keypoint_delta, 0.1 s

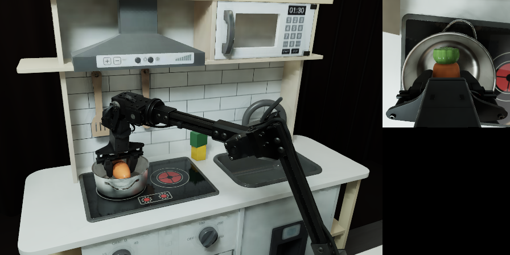R -145 329 610, -13 97 22, 88 1 47, 36. Camera 497, 1 36 93, 100 -2 0

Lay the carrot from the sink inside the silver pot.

R499511501535500517472499483
